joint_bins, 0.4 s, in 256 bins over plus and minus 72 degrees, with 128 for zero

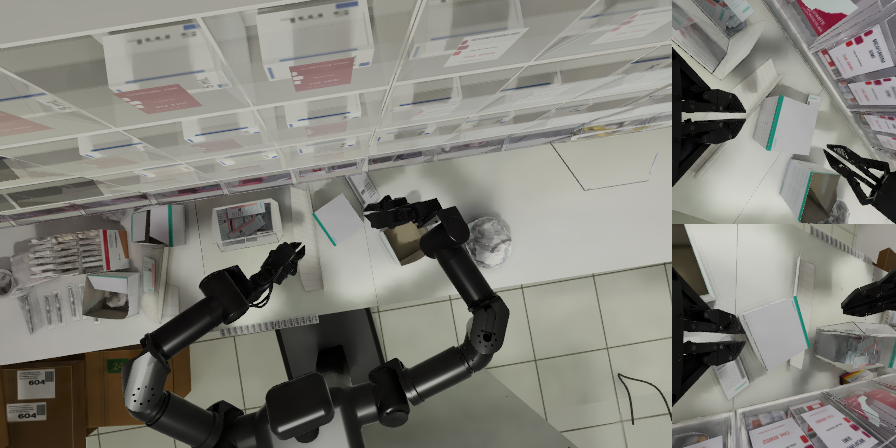R joints 51 -109 -50 -93 -43 9 65, 502 -320 169, 18 49 -85, 98 -8 17, 10. L joints 50 154 60 -110 132 31 15, 447 -73 176, 30 -50 -82, -83 -56 4, 9. Camera 439 -189 1439, 4 -1 -100, -25 -97 0

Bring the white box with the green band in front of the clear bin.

139 123 126 141 122 111 128 0 135 145 131 147 129 131 129 0
